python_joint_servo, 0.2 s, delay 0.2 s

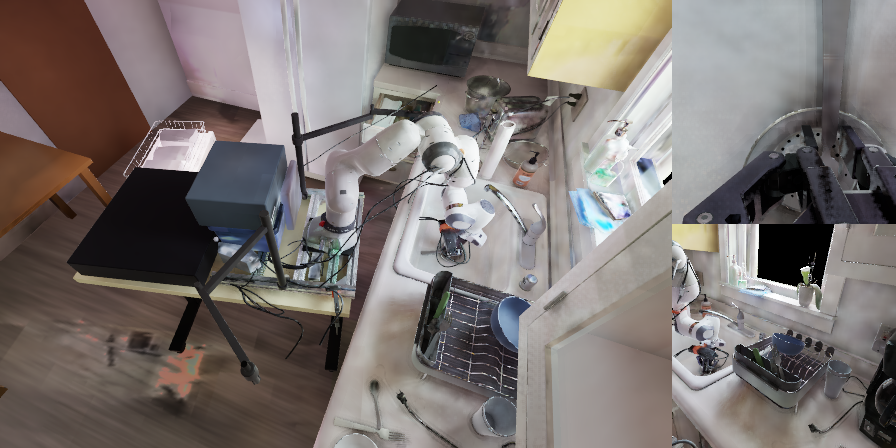R joints 9 46 1 -120 7 155 -10, 479 89 -182, -21 2 -98, -25 97 7, 25. Camera 93 -809 1097, -8 61 -79, 99 13 0
arm.servo_j([0.163, 0.807, 0.009, -2.091, 0.114, 2.698, -0.173])
arm.gripper.move(0.025)

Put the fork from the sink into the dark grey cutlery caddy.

arm.servo_j([0.138, 0.811, 0.029, -2.085, 0.114, 2.694, -0.182])
arm.gripper.move(0.000)
